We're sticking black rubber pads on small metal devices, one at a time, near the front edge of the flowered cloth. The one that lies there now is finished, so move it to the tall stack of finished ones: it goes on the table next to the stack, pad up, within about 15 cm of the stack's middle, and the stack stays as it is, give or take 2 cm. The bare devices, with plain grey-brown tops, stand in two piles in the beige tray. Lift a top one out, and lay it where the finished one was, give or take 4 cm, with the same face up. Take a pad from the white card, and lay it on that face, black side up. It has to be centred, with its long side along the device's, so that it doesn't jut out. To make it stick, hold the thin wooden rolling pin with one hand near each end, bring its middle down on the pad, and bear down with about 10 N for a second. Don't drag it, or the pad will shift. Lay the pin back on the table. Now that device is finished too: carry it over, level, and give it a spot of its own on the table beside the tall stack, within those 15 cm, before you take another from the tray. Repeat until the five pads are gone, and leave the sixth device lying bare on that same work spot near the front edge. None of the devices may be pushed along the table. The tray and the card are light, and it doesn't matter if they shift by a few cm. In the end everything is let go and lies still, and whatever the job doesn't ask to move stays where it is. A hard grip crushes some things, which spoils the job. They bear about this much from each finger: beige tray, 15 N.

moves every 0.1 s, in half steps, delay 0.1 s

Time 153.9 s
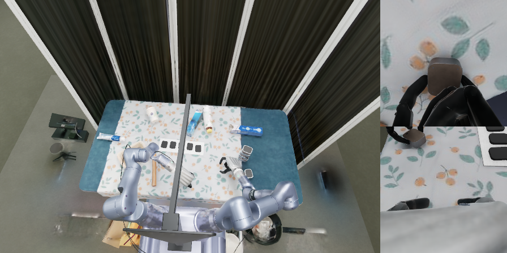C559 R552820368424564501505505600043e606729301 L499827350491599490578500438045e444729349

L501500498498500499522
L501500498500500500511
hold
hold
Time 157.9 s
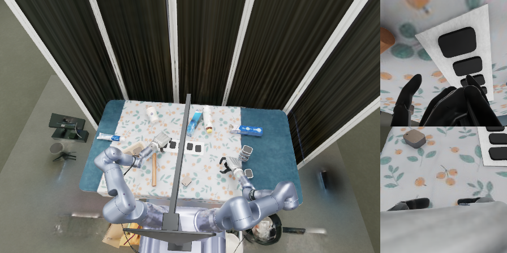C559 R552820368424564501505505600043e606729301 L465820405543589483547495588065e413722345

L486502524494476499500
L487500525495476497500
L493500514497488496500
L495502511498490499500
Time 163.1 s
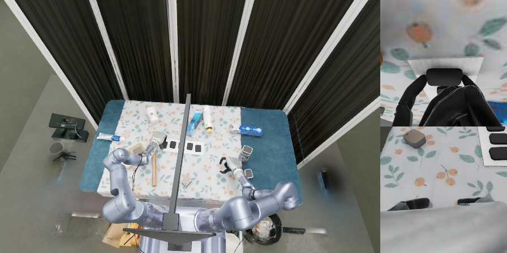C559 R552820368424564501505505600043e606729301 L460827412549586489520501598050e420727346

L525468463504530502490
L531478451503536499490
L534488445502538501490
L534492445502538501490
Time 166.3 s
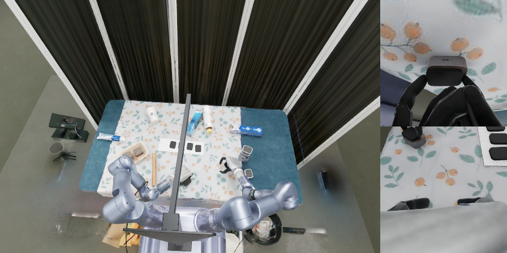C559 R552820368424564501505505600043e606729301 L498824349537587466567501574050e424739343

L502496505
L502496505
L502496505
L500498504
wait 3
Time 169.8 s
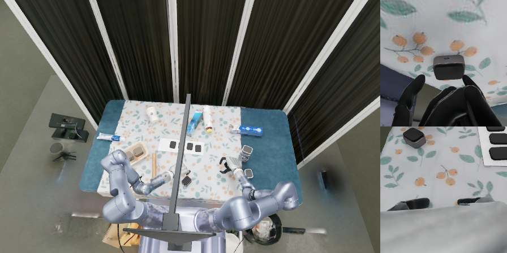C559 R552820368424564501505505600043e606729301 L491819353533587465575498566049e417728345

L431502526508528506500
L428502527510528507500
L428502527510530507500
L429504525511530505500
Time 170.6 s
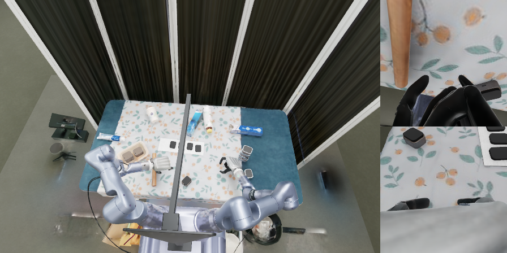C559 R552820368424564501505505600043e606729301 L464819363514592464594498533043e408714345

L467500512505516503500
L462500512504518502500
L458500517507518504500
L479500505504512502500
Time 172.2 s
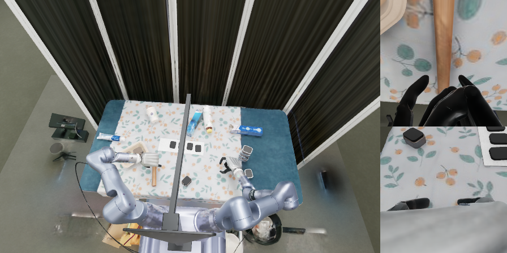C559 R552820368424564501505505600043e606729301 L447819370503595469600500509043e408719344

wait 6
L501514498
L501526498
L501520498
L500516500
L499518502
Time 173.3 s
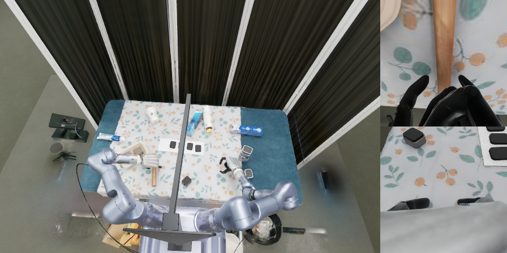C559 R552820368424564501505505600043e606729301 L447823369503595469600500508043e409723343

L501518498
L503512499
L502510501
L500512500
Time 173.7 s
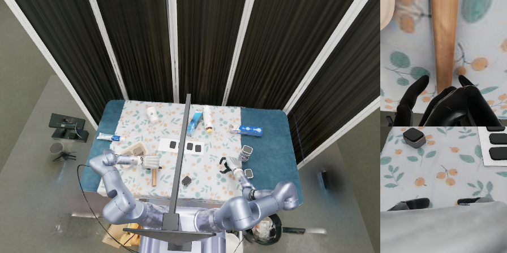C559 R552820368424564501505505600043e606729301 L447826369503595469600500508043e409727342

L500514500
L500514500
L500508500
L501502498500500500493
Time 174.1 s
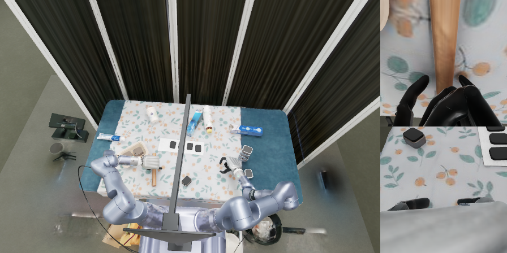C559 R552820368424564501505505600043e606729301 L447829370503595469600500509043e409730341

L500500500500500500493
L499500502500500500485
L499500502500500500485
L500500500500500500485
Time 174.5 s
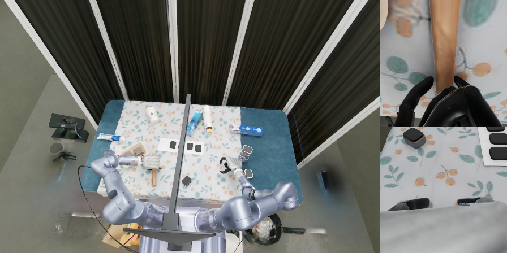C559 R552820368424564501505505600042e606729301 L447829369503595469600500509027e409731340

L500500500500500500488
L500500500500500500493
L500500500500500500493
L500500500500500500493
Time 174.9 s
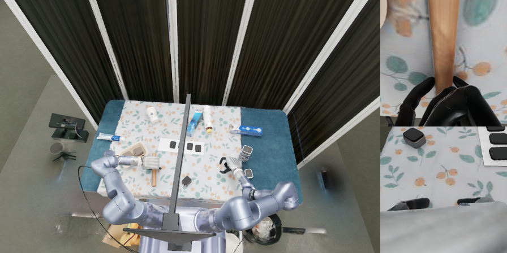C559 R552820368424564501505505600043e606729301 L447829369503595469600500508025e409731340

hold
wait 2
L500488500500500500480
L500476500
L513464506502492501490
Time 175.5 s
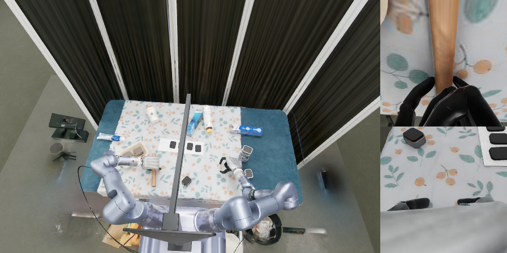C559 R552820368424564501505505600042e606729301 L447828369503595469600500509025e409728341

L525460508502484501490
L540466509500472500490
L548476511500464500490
L554486509498460499490
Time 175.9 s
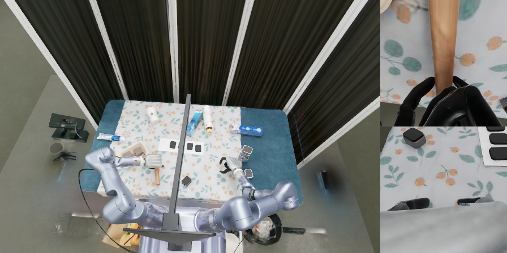C559 R552820368424564501505505600042e606729301 L453821369506595470597500522025e407717344

L553488511498460499490
L553492506496460498490
L551496505496460498490
L553496502496458498490
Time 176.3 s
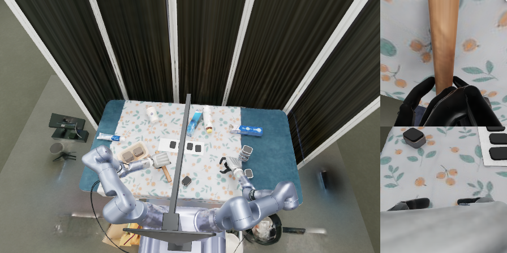C559 R552820368424564501505505600042e606729301 L464819371514596474588500547025e406714343

L554496500497458496490
L554496500496458496490
L555496503496458496490
L558496505497458496490
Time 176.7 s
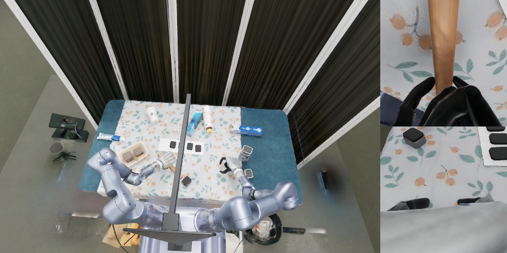C559 R552820368424564501505505600042e606729301 L474819372520596479571500570025e409722343

L556496504499460497490
L555498503499460497490
L555502503499460497490
L555512503498462499490
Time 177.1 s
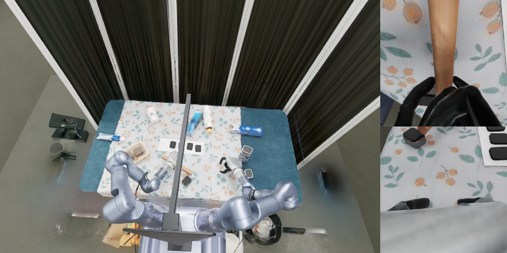C559 R552820368424564501505505600042e606729301 L485819372527595485549500587025e423734344

L548516502500466500490
L533512501500476500490
L520518501500488500490
L512522504500492500490
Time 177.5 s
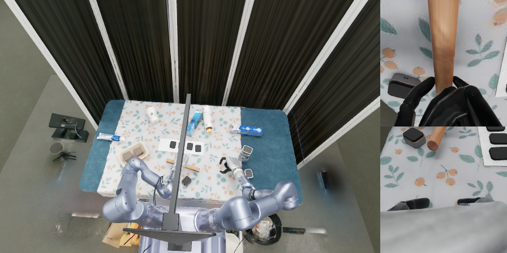C559 R552820368424564501505505600042e606729301 L493822373529595491530500595025e437744341

L510522498500494500490
L510516498501496498490
L508510502e522494505
L504510502e521490508
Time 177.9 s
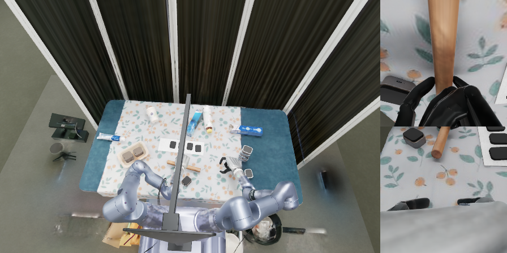C559 R552820368424564501505505600042e606729301 L494826373530595492526500597025e440747339

L499510502
L500512500
L503514499
L502508501
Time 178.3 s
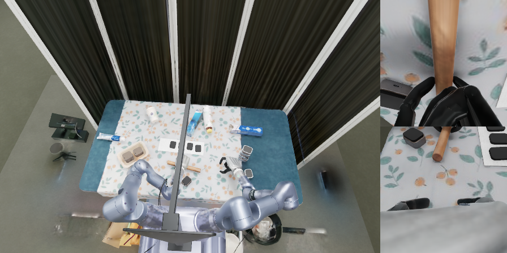C559 R552820368424564501505505600042e606729301 L494828373530595492526500597025e443746340

L502502501500498500525
L500500500500498500525e509494504
L500500500500500500516e508492506
L499500502499502502505
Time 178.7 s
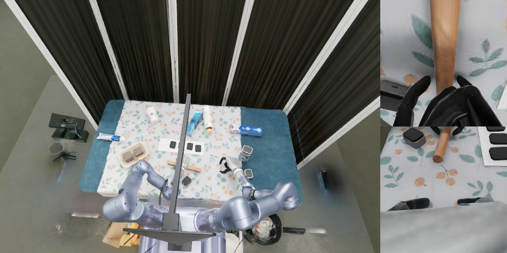C559 R552820368424564501505505600042e606729301 L495829373530595492525500597038e444746340

hold
hold
hold
hold
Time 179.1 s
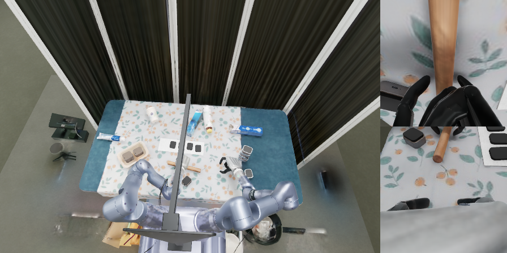C559 R552820368424564501505505600042e606729301 L494829373530595492526500597039e444746340

hold
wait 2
R480502499500504500500 L500488500
R460504500500508500500 L500476500
R437504500498510504500 L486470506497498487500
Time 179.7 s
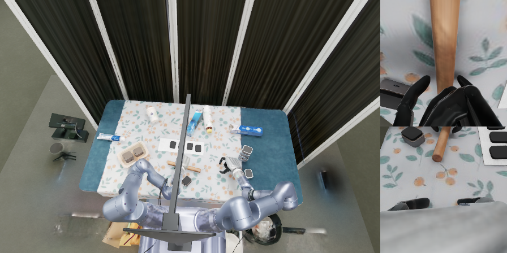C559 R550821368425566502506505600042e605731302 L495828373530595491526501596039e442744341

R435504501500512504500 L472470511494498477500
R431504499500512504500 L452482516491498473500
R431504499499512502500 L450492515488500467500
R432504502499512502500 L446502513487500464500
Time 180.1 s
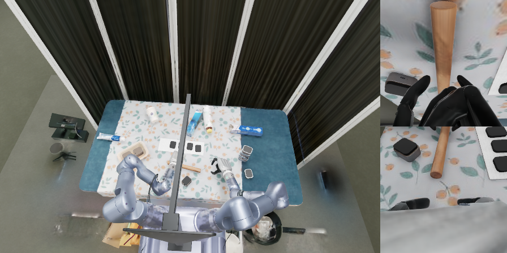C559 R537822367424565507514505599042e599740304 L489823375547587486525502597039e429739343

R432506502500514504500 L446504513488500465500
R437506500501512503500 L448508510488502470500e417476474
R446506500499510502500 L453508510490502475500
R459506502500508500500 L463508506494502481500
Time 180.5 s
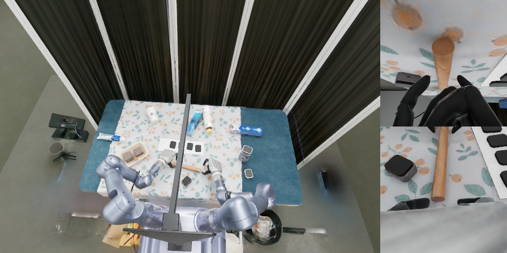C559 R524824367425564513521505598042e590750306 L480823377568570479525504597039e410734339

R469508500500506500500 L470514505495502484500
R475510501 L476516504496502487500
R481510502500504500500 L478516504496502489500
R484508501 L485512504497502492500
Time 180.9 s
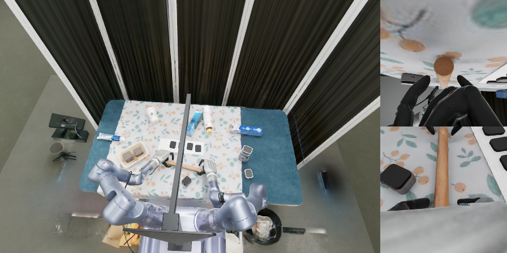C559 R518825367425564516525506597042e584756307 L474825379576560476526505596039e403734334

R489504499 L489508504500502496500
R496508500 L497510501
R499512502 L498514499
R497514501 L499514497
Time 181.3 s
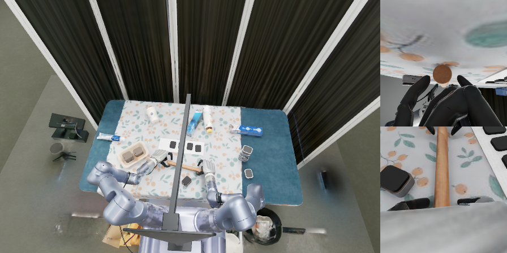C559 R516827368425564517526505596042e581757307 L473827379578557475527505596039e402735332

R498514499 L499516497
R496508498e492498512 L499510497
R496504498500502500493e494498513 L499504497499500502493
R500500500500502500493 L498502499500500500493
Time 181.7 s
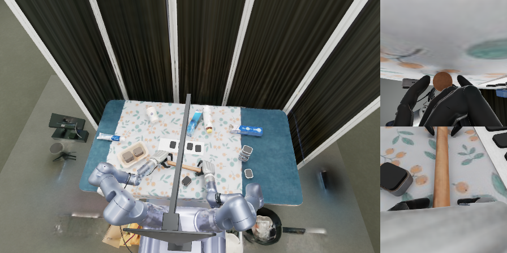C559 R516829368425564517526505596041e580758308 L473829379578557475527505596039e403737332

R501500498500500500485 L500500500500498500485
R500500500500500500485 L500500500500500500485
R500500500500500500485 L500500500498500499485
R500500500500500500488 L500502500500500500488
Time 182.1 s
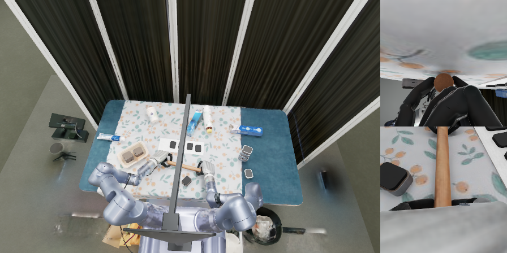C559 R516829367425564517527505596025e579758308 L473829379578557475526506596024e403737332

R500500500500500500493 L500500500500500500488
R500500500500500500493 L500500500500500500493
R500500500500500500493 L500500500500500500493
L500500500500500500493
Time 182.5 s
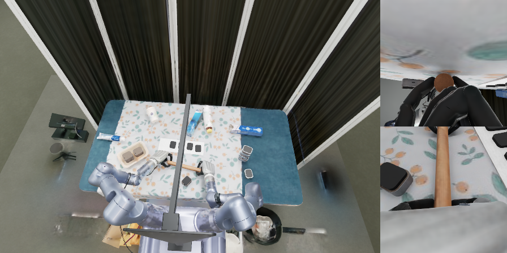C559 R516829367425564517527505596025e580758308 L473829379578557475527505596023e403737332

hold
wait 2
R500488500500498500480 L501490498500498500481
R501476503 L499478497
R501462503502496501490 L499462497500496500490
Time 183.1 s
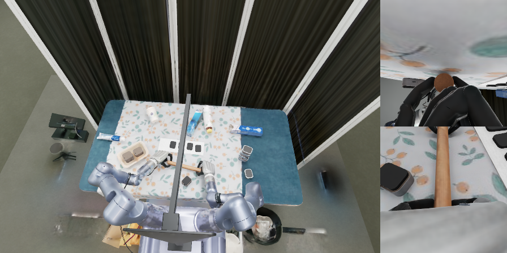C559 R516828367425564516526506596025e580757309 L473828379578557475526506596023e402736332

R502456501 L501456494
R507456486500492500490 L505458473500492500490
R511460470500490500490 L506462452501488498490
R512478454500488500490 L508478435497486496490
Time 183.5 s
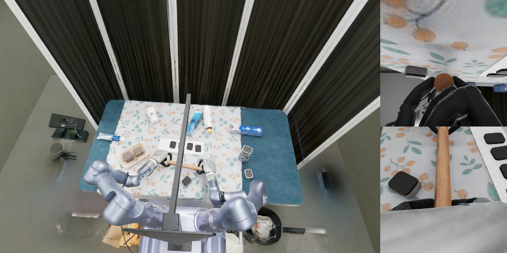C559 R517820365424564513522506597024e585753310 L473820375579558479522505597023e399732332

R514492449500488500490 L510492431498486499490
R510500467500492500490 L507500454498492499490
R509500469500492500490 L507502454499492497490
R510498462501490498490 L507500445501490498490
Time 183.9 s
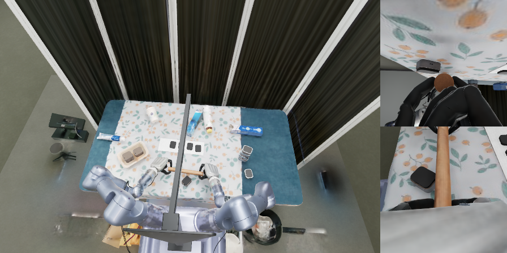C559 R519818357423564508515506599024e591749307 L475818364580558485515505599023e398737327

R508502466500494500490 L507502454498492499490
R507504477500494500490 L506504465498492499490
R508504479500492500490 L506506465498492499490
R506506479500492500490 L505506464498492499490
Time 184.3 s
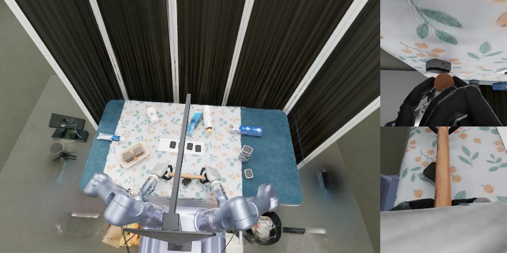C559 R520818351423564504509506599024e594748304 L476818355581558489510505599023e398743321

R504502488 L503504481
R504508497 L502508492500496500490
R503512504503496499490 L500512496500496500490
R501512503 L500512496
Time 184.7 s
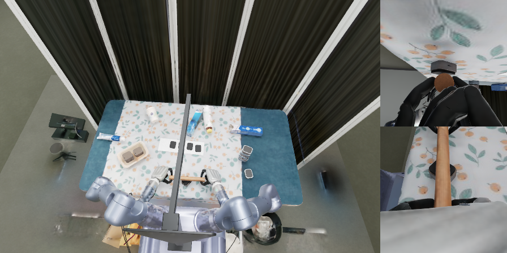C559 R521820349423564501506506600024e595747304 L476820351581558492506505600023e399747318

R501506503 L499508497
R501504503 L499506497
R502506501 L499506497
R502506501 L501508498
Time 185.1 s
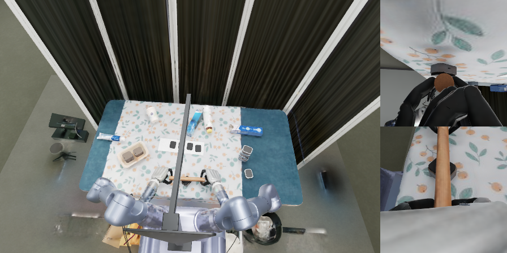C559 R521821349423564501505505600024e595747304 L476821351582557493505505600023e400748317

R502506501 L501508498
R500506500 L499508497
R500506500 L499508497
R502508496 L499508493
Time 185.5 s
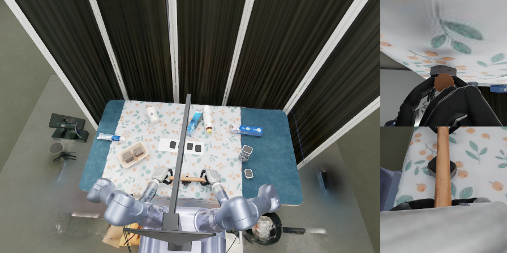C559 R521822349423564501505505600024e594748303 L476822351582557493505505600023e400749317

R502508492 L501510489
R502506492 L501508489
R501504494 L499506493
R500506496 L499506493
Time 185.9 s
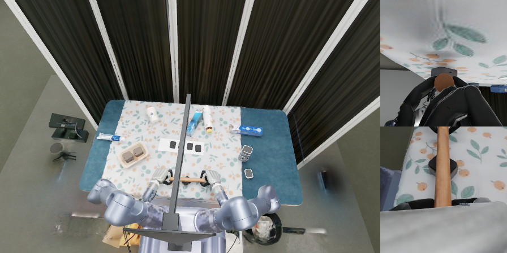C559 R521823348423564501505504600024e594748303 L476823351582557493505505600023e401750316

R500506496 L499506493
R500504496 L499506493
R502504496 L499506493
R502504496 L501506494
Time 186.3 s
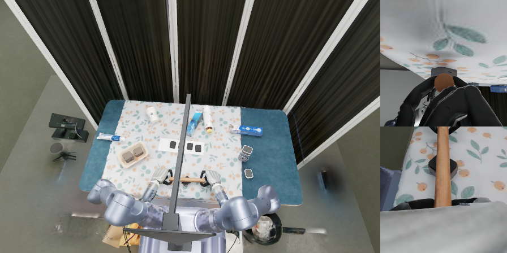C559 R521823348423564501505504600024e594748303 L476823350582557493505505600023e401750316

R502504496 L501506494
R502504496 L500506496
R502504496 L500504496
R502504496 L500504496
R502504496 L500504496
R502504496 L500504496
R502506496 L500504496
R502506496 L500504496
R502504496 L500504496
R502504496 L500504496
R502504496 L500504496
R502504496 L500504496
R502506496 L500504496
R502506496 L500504496
R502504496 L500504496
R501500503 L501500503
R502496510 L500494509
R503486508 L501486507
R504478506 L502476505
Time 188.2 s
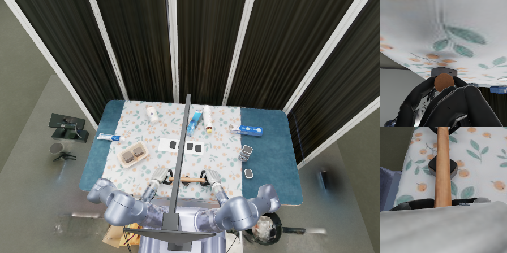C559 R521823348423564500505506600024e594748304 L476823351582557492505507600023e400749317

R504476527 L503474526
R504478545 L504476545
R507484562 L504484563
R507492571 L506490572
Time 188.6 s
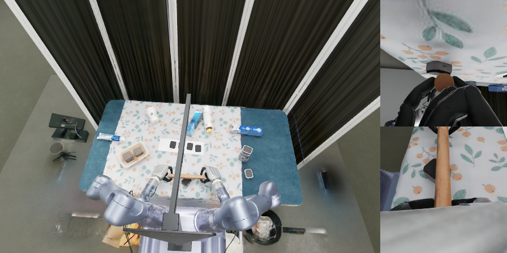C559 R521819354423564500505506600024e595745307 L476820356581557492505507600023e400746321

R506502572 L506500572
R504508563 L504506563
R504506545 L503506544
R504514529 L502512528
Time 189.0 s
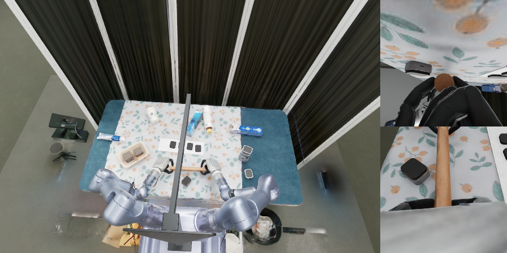C559 R522821366423564500505506600024e593742313 L477821368582557492505507600023e402743326

R502522519 L502520519
R502520514 L502520514
R503514513 L503512513
R503510508 L503510508
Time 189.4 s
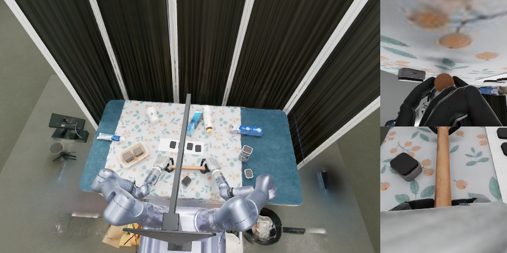C559 R522825368423564500505506600024e591743314 L477825370582557492505507600023e404744327

R504510506 L502508505
R502510505 L502508505
R502510505 L502508505
R503510504 L501508503
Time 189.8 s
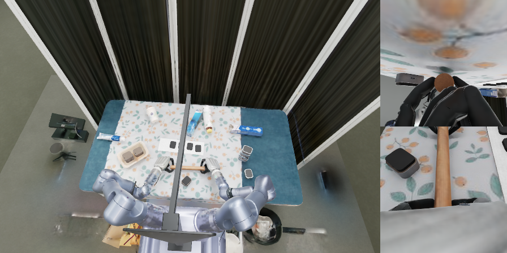C559 R522828369423564500505506600024e590745314 L477828371581557492505507600023e405745326

R503508504 L501506503
R503502504500500500530 L503502504503500499531
R503498504500500500530 L503498504503500499531
R501498503500500500521 L501496503503500499521
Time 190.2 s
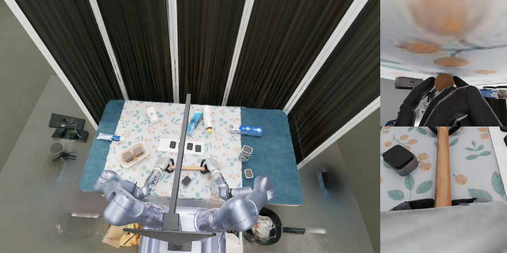C559 R522829369423564500505506600033e590746313 L477830371582557492505506600030e405747326

R497498501500500500506 L500496504503500499512
L502496505502500501510
L502496505502500501510
L502496505503500499510
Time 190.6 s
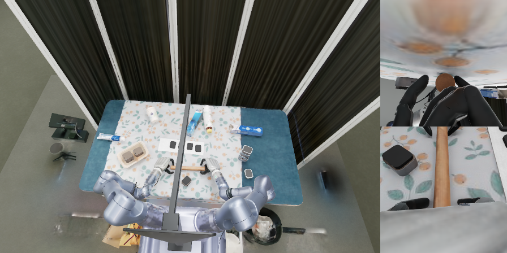C559 R522829369423564500505506600043e590746313 L477830371582557492505506600037e405747326

L502496505503500499510
L502496505502500501510
L502496505502500501510
L502496505501500498509
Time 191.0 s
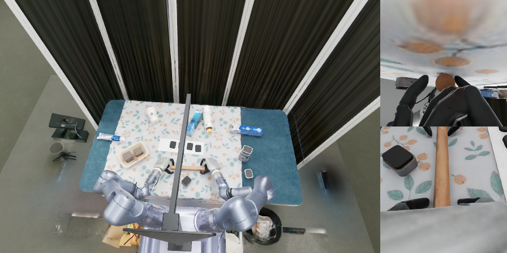C559 R522829369423564500505506600043e590746313 L477830371581558492505506600037e405747326

L502496505501500498509
L502496505502500501509
L502496505502500501509
L502496505503500499509
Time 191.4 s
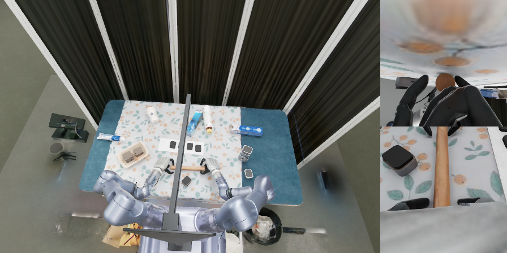C559 R522829369423564500505506600043e590746313 L477830371582557492505506600037e405747326

L501496507503500499509
L502496505502500501509
L502496505502500501509
L501496507503498499509
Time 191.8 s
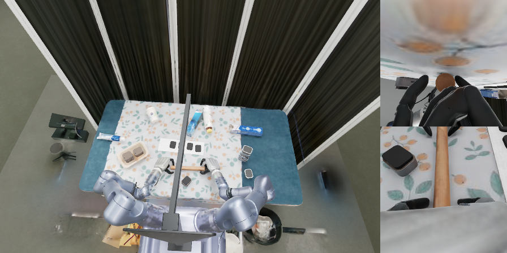C559 R522829369423564500505506600043e590746313 L477830371581557492505506600038e405747326

L501496507503500499508
L500496504502500501508
L500498504502500501508
L499498506501500498508
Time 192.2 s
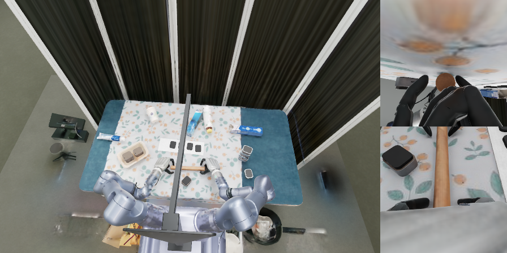C559 R522829369423564500505506600043e590746313 L477830371581557492505506600039e405747326

L501498507501500498507
L499498506502500501507
L499498506502500501507
L499498506502500501507
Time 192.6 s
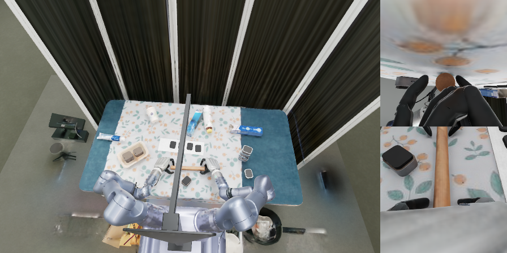C559 R522829369423564500505506600043e590746313 L477830371582557492505506600039e405747326

L499486506502500501507
L499474506502500501507
L487462512503496504521
L473456518504494506519
